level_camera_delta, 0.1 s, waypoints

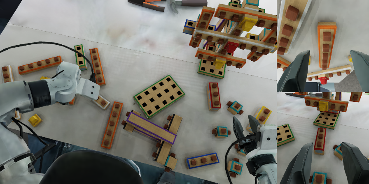R 288 544 142, -7 32 95, 100 1 7, 39. L -235 620 246, -34 94 3, -13 -1 -99, 55. Camera 687, 0 92 38, 100 0 0

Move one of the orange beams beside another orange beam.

R500500500501499499499 L498507502501500500501
